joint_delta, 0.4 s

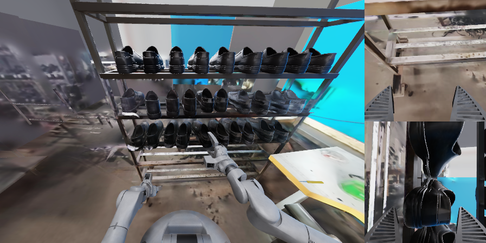R joints -64 -52 -37 -134 -59 -44 8, 549 -151 75, 96 17 -22, 21 4 98, 119. L joints 68 1 0 -103 0 54 0, 438 234 -281, 52 0 -86, -1 -100 -1, 119. Base. Camera 44 25 559, 84 0 -54, 0 -100 1

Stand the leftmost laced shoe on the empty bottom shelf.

R500504500516506511477500 B500500500
